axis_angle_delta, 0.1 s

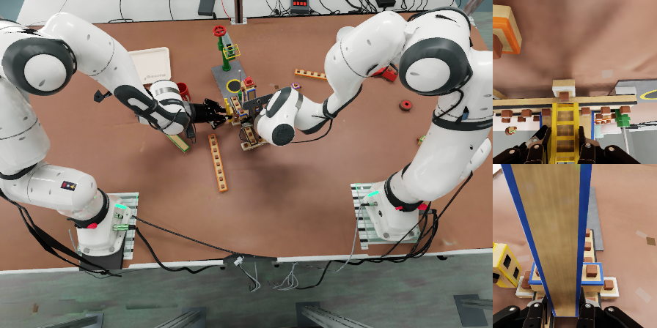R 362 -38 71, 67 21 -71, 31 -95 1, 32. L 373 61 80, 26 -83 -49, 95 30 1, 32. Camera -257 11 1030, 39 -1 -92, -5 -100 -1

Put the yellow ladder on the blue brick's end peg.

right position: 0.0 0.0 0.0; gripper: 0.0
left position: 0.0 -0.8 -0.6; rotation: 0.02 0.99 -0.15 1.0; gripper: 0.0
